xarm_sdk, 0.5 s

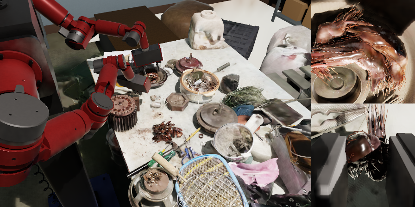R 429 81 63, 32 31 -90, 69 -72 -1, 18. L 564 233 51, 22 4 -97, 95 -24 20, 67. Camera 131 -800 849, 30 67 -68, 91 -41 0
right.set_servo_cartesian([429.2, 80.9, 63.1, -179.6, -26.3, 43.4])
right.set_gripper_position(191)
left.set_servo_cartesian([564.0, 232.9, 50.7, 168.2, -5.2, 76.8])
left.set_gripper_position(732)

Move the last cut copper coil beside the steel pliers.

right.set_servo_cartesian([427.6, 80.7, 25.9, -179.7, -26.0, 43.5])
right.set_gripper_position(172)
left.set_servo_cartesian([565.7, 232.5, 116.8, 168.0, -5.2, 76.9])
left.set_gripper_position(720)
